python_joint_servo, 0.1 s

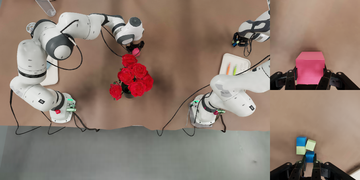R joints -51 30 19 -120 -17 148 34, 492 -831 18, 0 1 -100, -81 -59 0, 20. L joints -34 42 -22 -96 21 134 -87, 413 -10 39, 0 0 -100, 37 -93 0, 57. Camera -158 -11 1122, 23 0 -97, 1 -100 0
right.servo_j([-0.898, 0.523, 0.324, -2.100, -0.290, 2.584, 0.585])
right.gripper.move(0.020)
left.servo_j([-0.590, 0.736, -0.390, -1.678, 0.365, 2.346, -1.512])
left.gripper.move(0.057)

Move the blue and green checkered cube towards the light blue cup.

right.servo_j([-0.914, 0.428, 0.356, -2.125, -0.238, 2.519, 0.542])
right.gripper.move(0.000)
left.servo_j([-0.565, 0.657, -0.416, -1.704, 0.335, 2.292, -1.495])
left.gripper.move(0.016)
